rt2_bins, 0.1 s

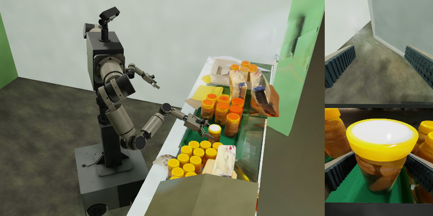R 539 -578 92, 77 -48 -42, -53 -85 0, 75. L 515 445 -160, 70 3 -71, 2 -100 -2, 76. Base. Head -41 43. Camera -179 -1859 1256, 25 79 -56, 95 -30 0

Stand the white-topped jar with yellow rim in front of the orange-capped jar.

0 128 127 128 128 128 127 137 128 128 128 128 128 128 0 128 128 128 128 128
